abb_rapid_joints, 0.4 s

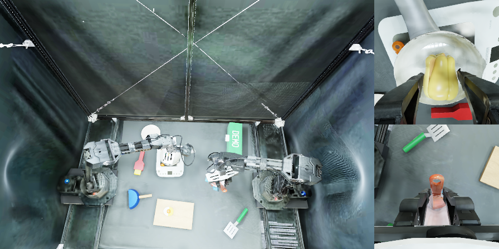R joints -14 -3 26 19 79 54, -7 -185 146, -35 -13 -93, -29 96 -2, 22. L joints 24 20 8 1 61 28, 173 93 62, 0 0 -100, -100 9 0, 44. Camera -206 16 1263, 43 -2 -90, 2 -100 3
T_ROB_R: MoveAbsJ [-14.4,-3.2,26.0,19.1,79.4,53.5], vmax, fine, tool0;
T_ROB_R: g_MoveTo 21.7;
T_ROB_L: MoveAbsJ [24.3,20.0,8.4,0.8,61.4,27.7], vmax, fine, tool0;
T_ROB_L: g_MoveTo 44.1;

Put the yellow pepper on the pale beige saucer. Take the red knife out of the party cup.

T_ROB_R: MoveAbsJ [-14.3,-3.7,25.6,19.3,79.7,53.7], vmax, fine, tool0;
T_ROB_R: g_MoveTo 0.0;
T_ROB_L: MoveAbsJ [24.3,20.1,8.2,0.8,61.5,27.8], vmax, fine, tool0;
T_ROB_L: g_MoveTo 0.0;
